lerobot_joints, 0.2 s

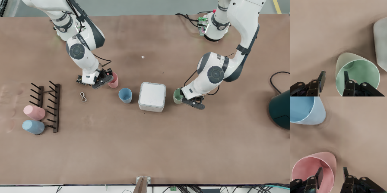R joints 18 13 15 -135 8 150 -3, 418 -222 92, -6 12 -99, 50 -85 -13, 40. L joints -16 24 -10 -117 -5 140 -1, 526 267 91, -9 -10 -99, -32 -94 13, 36. Camera 873 34 1054, -35 -1 -94, 0 100 -2
{"right_j1.pos": 17.6, "right_j2.pos": 13.0, "right_j3.pos": 15.4, "right_j4.pos": -134.8, "right_j5.pos": 7.7, "right_j6.pos": 149.6, "right_j7.pos": -3.0, "right_grip.pos": 47, "left_j1.pos": -15.6, "left_j2.pos": 23.9, "left_j3.pos": -10.1, "left_j4.pos": -117.3, "left_j5.pos": -4.7, "left_j6.pos": 140.5, "left_j7.pos": -1.0, "left_grip.pos": 43}

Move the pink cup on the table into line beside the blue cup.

{"right_j1.pos": 17.6, "right_j2.pos": 12.5, "right_j3.pos": 15.4, "right_j4.pos": -135.2, "right_j5.pos": 7.8, "right_j6.pos": 149.3, "right_j7.pos": -3.2, "right_grip.pos": 48, "left_j1.pos": -15.6, "left_j2.pos": 24.0, "left_j3.pos": -10.1, "left_j4.pos": -117.2, "left_j5.pos": -4.7, "left_j6.pos": 140.5, "left_j7.pos": -1.0, "left_grip.pos": 43}
